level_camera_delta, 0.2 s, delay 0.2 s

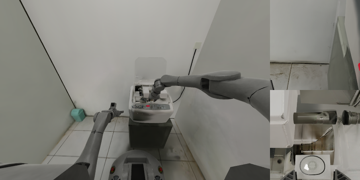R 198 554 702, 3 87 50, 100 -1 -3, 49. L -190 647 623, 2 66 75, 100 -2 -1, 119. Base. Camera 1452, 0 51 86, 100 -1 0

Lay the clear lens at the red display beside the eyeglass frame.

R499498501500500500502 L500500500 B500500500
